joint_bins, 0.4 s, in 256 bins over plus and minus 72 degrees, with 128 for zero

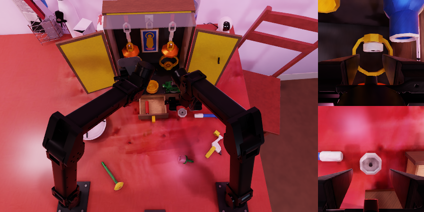R joints 25 119 93 -62 0 25, 360 -128 52, 2 1 -100, -3 100 1, 62. L joints -35 117 90 -12 -38 -28, 505 86 156, 85 16 -50, -20 98 -1, 41. Camera -5 -4 861, 43 -2 -90, 0 -100 2

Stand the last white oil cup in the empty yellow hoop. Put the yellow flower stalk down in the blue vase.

139 91 84 171 154 126 182 122 109 114 112 137 160 89
